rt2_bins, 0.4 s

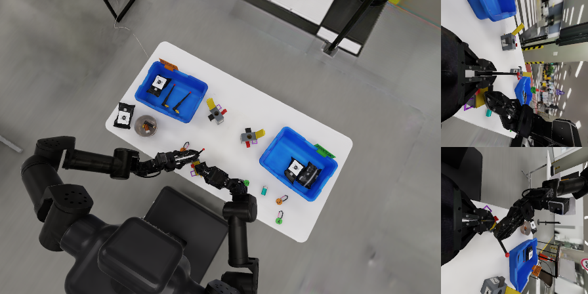R 310 59 92, -3 84 -54, 100 4 0, 0. L 357 100 90, 71 -60 -37, -63 -77 3, 12. Camera 292 -82 1152, 15 9 -98, 52 -85 0

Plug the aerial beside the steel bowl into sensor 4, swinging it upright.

0 128 128 128 128 128 128 255 121 133 130 99 93 130 255
